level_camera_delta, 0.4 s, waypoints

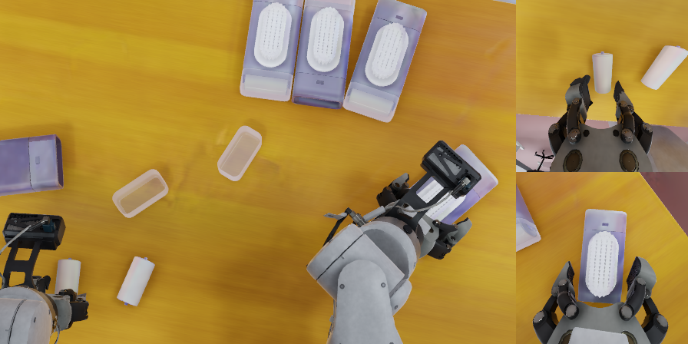R 243 965 191, 53 69 49, 70 -3 -71, 100. L -265 971 59, 1 98 21, 100 0 -5, 40. Camera 996, 0 97 24, 100 0 0

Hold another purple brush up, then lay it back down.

R499486498500500500504 L501486503500500500504
